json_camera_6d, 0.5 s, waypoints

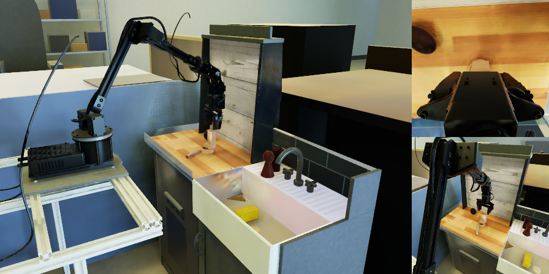R 22 -43 1107, -1 94 34, 45 30 -84, 51. Camera 421, -1 -94 -33
{"arm": {"position": [0.022, -0.043, 1.107], "rotation": [0.894, -0.145, 0.424, 0.448, 0.304, -0.841], "gripper": 0.051}}

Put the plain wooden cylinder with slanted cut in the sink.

{"arm": {"position": [0.021, -0.008, 1.120], "rotation": [0.892, -0.148, 0.427, 0.452, 0.299, -0.840], "gripper": 0.052}}
